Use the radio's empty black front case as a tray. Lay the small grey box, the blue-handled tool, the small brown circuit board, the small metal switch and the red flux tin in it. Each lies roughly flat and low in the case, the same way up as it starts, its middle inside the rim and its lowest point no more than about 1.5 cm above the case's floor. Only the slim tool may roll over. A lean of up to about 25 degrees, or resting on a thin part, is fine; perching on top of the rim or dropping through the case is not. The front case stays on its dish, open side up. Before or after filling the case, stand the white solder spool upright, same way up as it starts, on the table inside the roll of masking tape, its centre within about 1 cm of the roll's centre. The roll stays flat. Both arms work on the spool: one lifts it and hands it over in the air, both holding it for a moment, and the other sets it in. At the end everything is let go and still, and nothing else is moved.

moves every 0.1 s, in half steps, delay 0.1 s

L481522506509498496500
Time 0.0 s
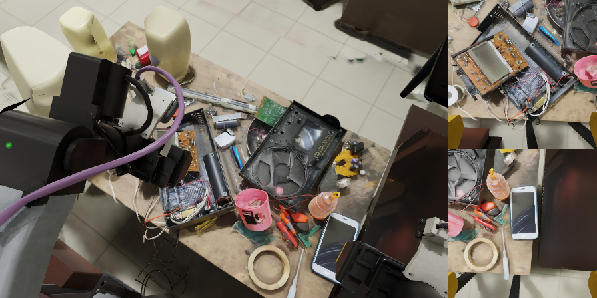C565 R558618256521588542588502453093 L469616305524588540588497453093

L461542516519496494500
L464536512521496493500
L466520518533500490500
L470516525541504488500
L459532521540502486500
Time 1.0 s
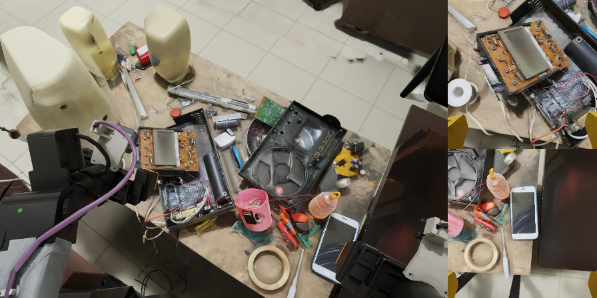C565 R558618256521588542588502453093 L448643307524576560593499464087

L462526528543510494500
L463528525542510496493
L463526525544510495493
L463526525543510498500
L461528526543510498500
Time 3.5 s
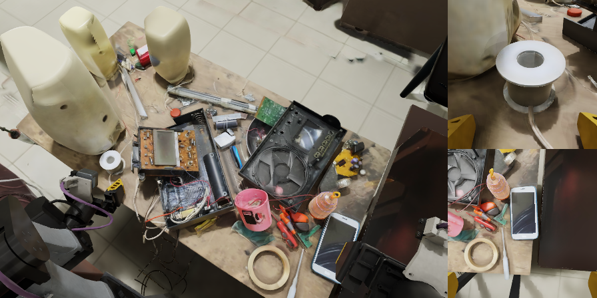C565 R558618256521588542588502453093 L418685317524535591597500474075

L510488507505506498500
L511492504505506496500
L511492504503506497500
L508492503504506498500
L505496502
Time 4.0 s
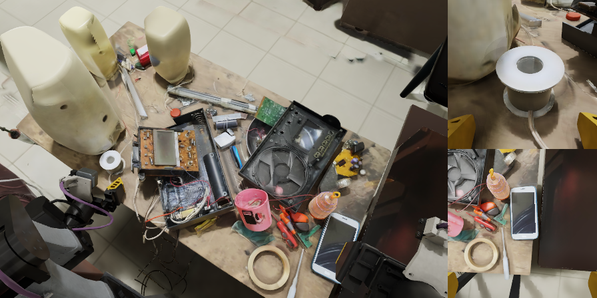C565 R558618256521588542588502453093 L419684317525533591596500473075

L503496503
hold
hold
hold
hold
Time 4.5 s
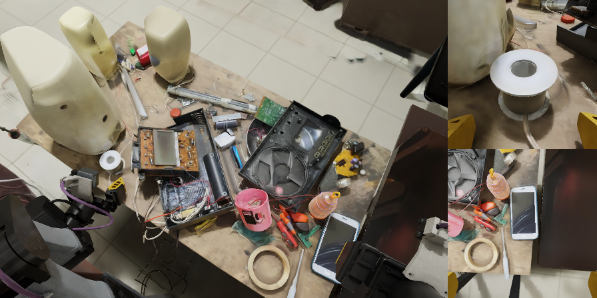C565 R558618256521588542588502453093 L419684318527532591596500472075

hold
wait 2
L501510513500500500495
L505516522500500500495
L504518524
L498508525
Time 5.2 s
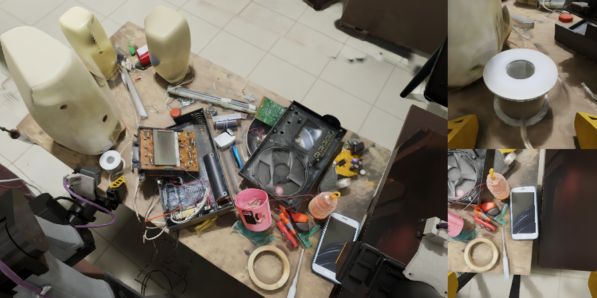C565 R558618256521588542588502453093 L422686320531532590595498468070

L492502526502492504500
L491502524500492504500
L490504516499490503500
L489504514499490503500
L490504516499490503500
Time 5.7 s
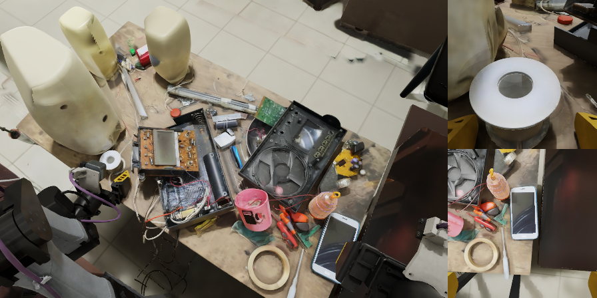C565 R558618256521588542588502453093 L422687324530531590595499469070

L491504519499492503500
L491502519499492503500
L488502512499492503500
L487504506497492503500
L487504501496492502500
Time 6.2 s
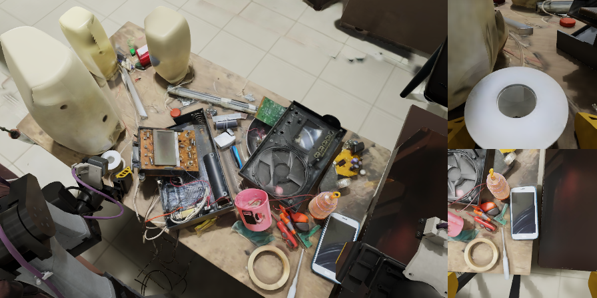C565 R558618256521588542588502453093 L423686326530531590595499468070

L487504501496492502500
L489504500496492502500
L489504500496492502500
L491504500498494501500
L496504500
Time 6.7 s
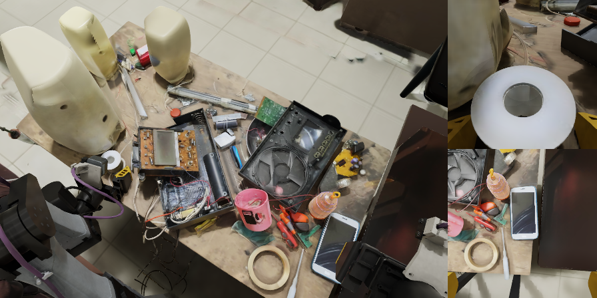C565 R558618256521588542588502453093 L422687327528532591596500471070

L497502499
hold
hold
hold
L502500499500500500478
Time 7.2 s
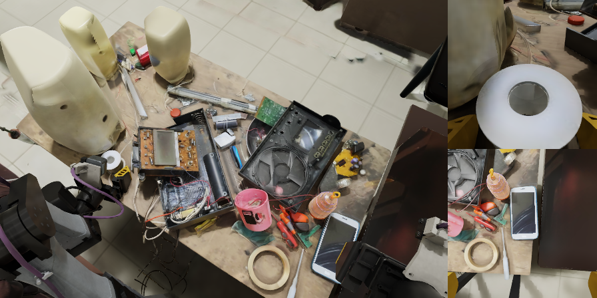C565 R558618256521588542588502453093 L421687327527532591596499472070

L502500499500500500478
L500500500500500500488
L502500499
hold
hold
L502500499500500500488
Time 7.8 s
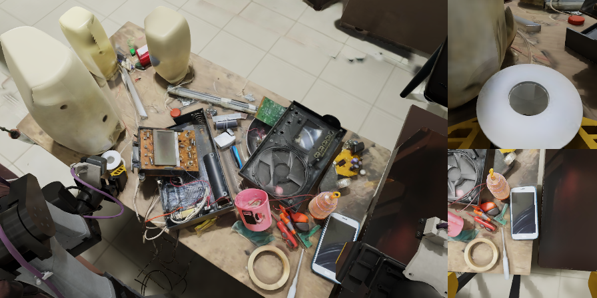C565 R558618256521588542588502453093 L421687327527532591596499472048

L502500499500500500488
L499500498500500500493
L499500498500500500493
L501500497500500500493
L502500499500500500479
hold
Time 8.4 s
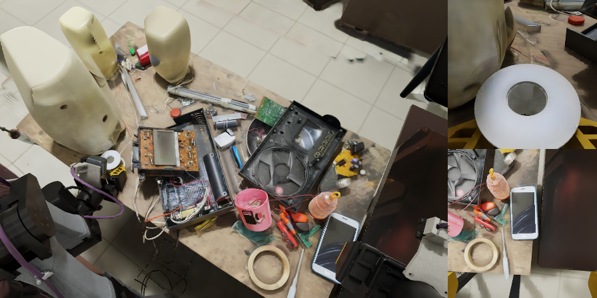C565 R558618256521588542588502453093 L421687327527532591596499472043

hold
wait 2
L498476486
L495454474
R485510507498502505500 L496428462502508504490
R473522512496504511500 L496406462509514509490
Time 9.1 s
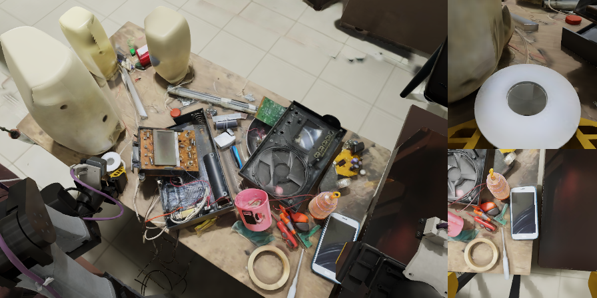C565 R558618256521588542588502452093 L421684324526534591596498474043

R461532516492506517500 L503402459511524510490
R468530512493506514500 L517438466505524506490
R460532518490510518500 L534446465502530505490
R449540523488512523500 L544436467505534506490
R433548532486514528500 L545412464511538510490
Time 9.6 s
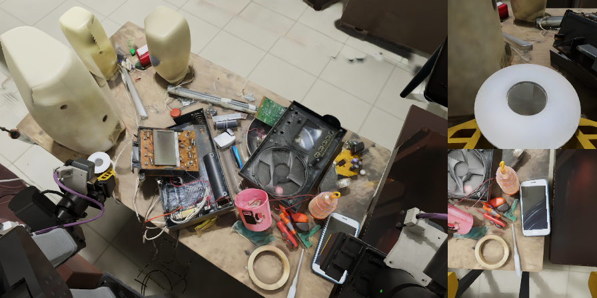C565 R551622260514591539587508451093 L422671317531533589594505465043

R452540520488514523500 L531418477513530509490
R449536523487516524500 L544426480513532509490
R443532528487516525500 L562436476510534508490
R428536539485514531500 L574426475514540511490
R425534543484516532500 L588422480517542514490
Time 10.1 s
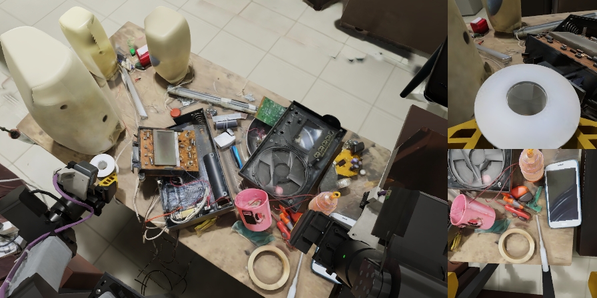C565 R540629268503595532582516446093 L429662313541533585587513453043

R424526545484518533500 L596428485517544514490
R421518549487518534500 L603438484514542511490
R442506531493514527500 L571450487512532508490
R441504529493514527500 L568454491512528508490
R438502533491514528500 L574460493513528509490
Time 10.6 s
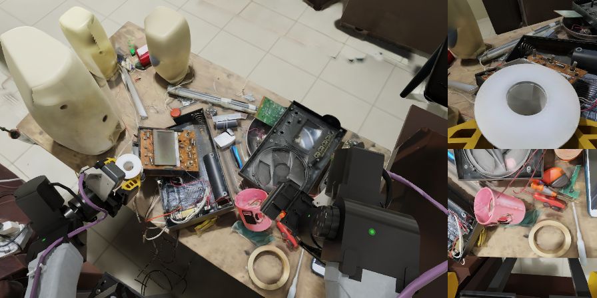C565 R529635277491596525575523438093 L445656311556533576574521436043

R424506545488512532500 L592458494514532511490
R438506533488510527500 L567464494511524510490
R439506530486512528500 L561476494509520509490
R438502533487512530500 L566484494508520512490
R427502542486512533500 L583486493510524513490
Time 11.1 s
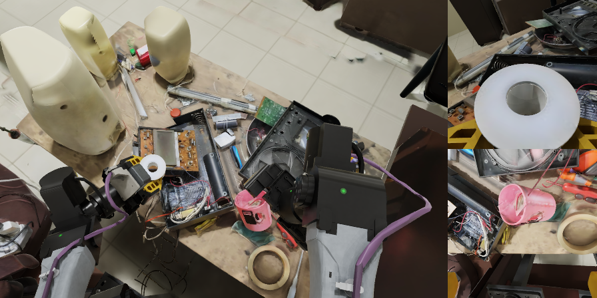C565 R520638287480595522567530432093 L461655310567535566559528425043

R436504524486508528500 L562480496510518508490
R437506522485510529500 L556484497511516510490
R436504523484512532500 L560488497514518511490
R428504535483512536500 L579492495515524513490
R418514537480512542500 L582498491515526513490
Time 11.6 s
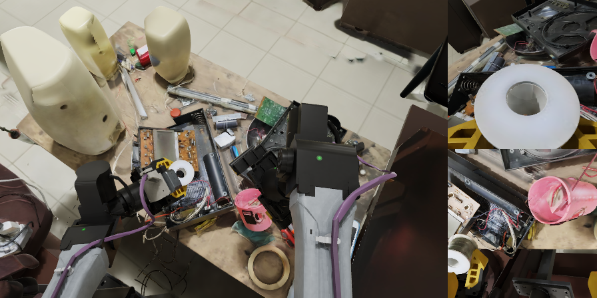C565 R510640296467592519558536427093 L477656307574540554543533416043

R417516535478514543500 L567504494512522512490
R428510526480512538500 L548498498513516509490
R435506521483512536500 L522488505513508505490
R442504518487510534500 L508480512516504501490
R446504516489510534500 L501476513515502500490
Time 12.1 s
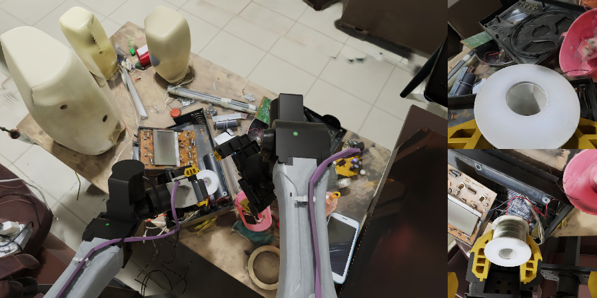C565 R500645301451586513545537419093 L486660305577545546533534412043

R450508516490508531500 L502476510515504500490
R454512510488506527500 L503476507513504499490
R460516503487504524500 L503476507513504499490
R463520497486504522500 L503476507513504499490
R464522494487502519500 L503478507510502498490
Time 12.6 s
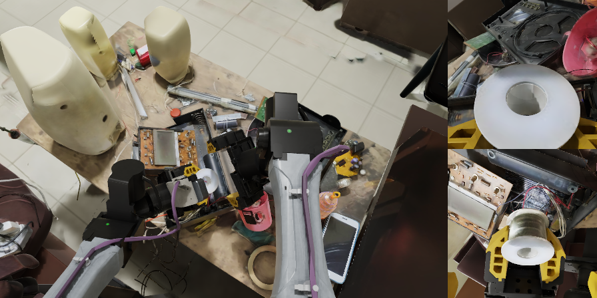C565 R496646304443581514537541417093 L486660305577544547532537413043

R466522493487502519500 L504480505508502499490
R467518495489502518500 L503484503505502498490
R472516495490502516500 L503486501
R475512494491500513500 L503486501
R477508493492498512500 L503488501
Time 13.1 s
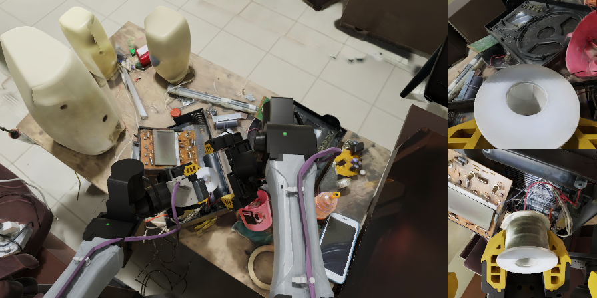C565 R494648305439578513533540415093 L486659306577543548532539414043

R479508492492498510500 L503488501
R481508491492498510500 L503490501
R480508489490498511500 L501492502
R482508490491498509500 L501494502
R490506492494500505500
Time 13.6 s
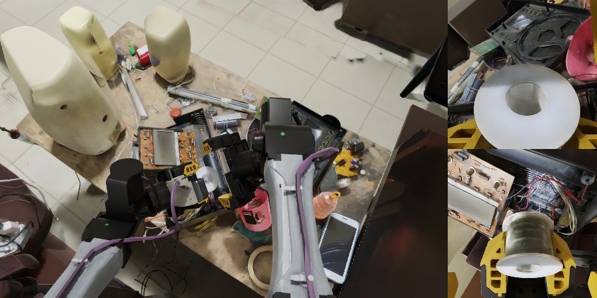C565 R492649305436576512533541415093 L487658306578541548532540414043

R495502494
hold
R500496500
R502494499
R502496499
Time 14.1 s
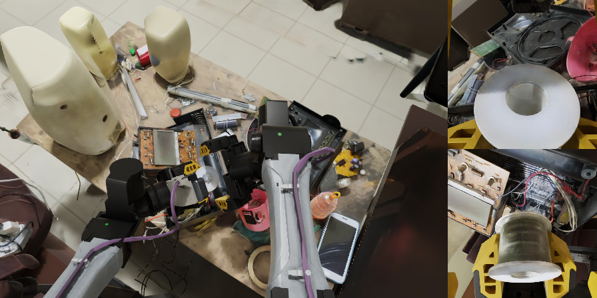C565 R491650304435576510532539413093 L487657306578541548532540414043

R503496501
R502496499
R503496501
R503496501
R502496499
R502496499
R502496499
R503496501
R501494502
R501496502
R501496502
R501496502
R498500501502500499491
R494504501500500500491
R489510500500500500494
R488510499
R488510497500500500493
R488508499500500500493
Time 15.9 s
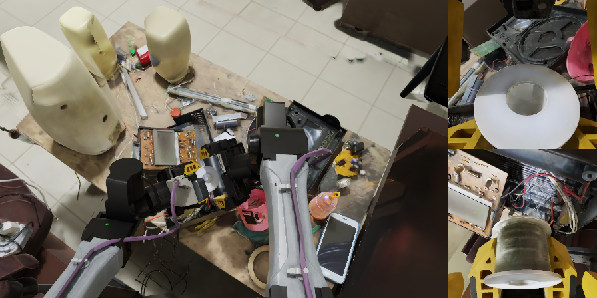C565 R490652304435576510532538413081 L487657306578541548532540414043

R491504500502500499489
R494498501502500499492
R496496500
R497496499
R497496497
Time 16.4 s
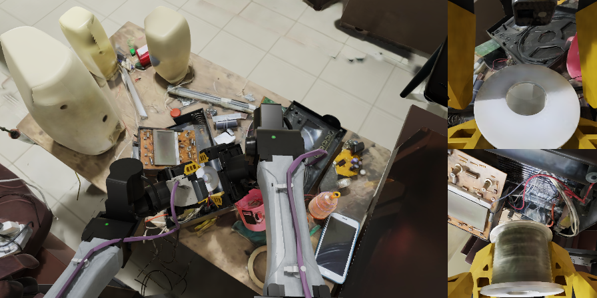C565 R489653304435575510532539413070 L487657306578541548532540414043

R497496497
R497496497500500500492
R499498498500500500492
R500500500500500500495
hold
hold
